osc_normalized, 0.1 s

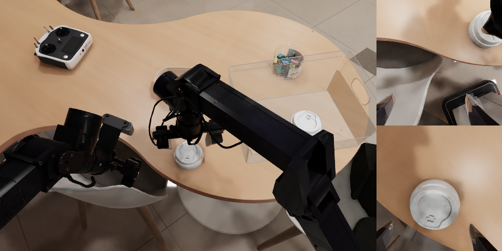R 369 33 68, 7 6 -100, 14 -99 -5, 87. L 305 199 101, 40 -19 -90, -43 -90 0, 87. Camera 2 2 699, 56 4 -83, 1 -100 -5

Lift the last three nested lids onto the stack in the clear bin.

[0.000, 0.006, -0.049, -0.018, -0.008, -0.003, -1.00, 0.000, 0.000, 0.000, 0.000, 0.000, 0.000, -1.00]
